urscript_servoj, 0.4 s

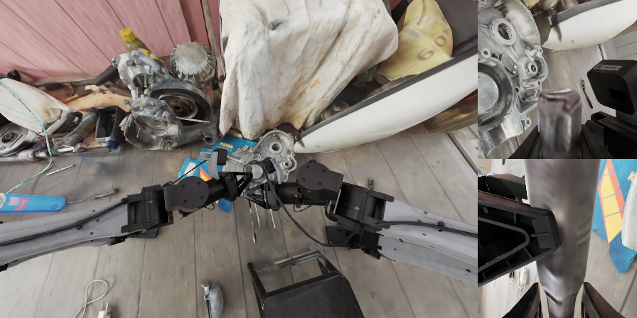R joints 64 83 53 0 -23 60, 133 -22 205, 1 89 -45, 30 -44 -85, 30. L joints -72 89 59 7 -12 -68, 181 -8 221, 47 -79 -39, -21 -53 82, 26. Camera 92 3 612, 34 3 -94, 3 -100 -2
servoj([1.1109, 1.4432, 0.9299, -0.0037, -0.3953, 1.0412]) # right
rq_move(177) # right
servoj([-1.2514, 1.5540, 1.0292, 0.1137, -0.2009, -1.1909]) # left
rq_move(188) # left

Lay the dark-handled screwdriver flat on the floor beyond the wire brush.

servoj([1.1110, 1.4441, 0.9240, 0.0007, -0.3936, 1.0411]) # right
rq_move(255) # right
servoj([-1.2514, 1.5540, 1.0285, 0.1165, -0.2008, -1.1910]) # left
rq_move(103) # left
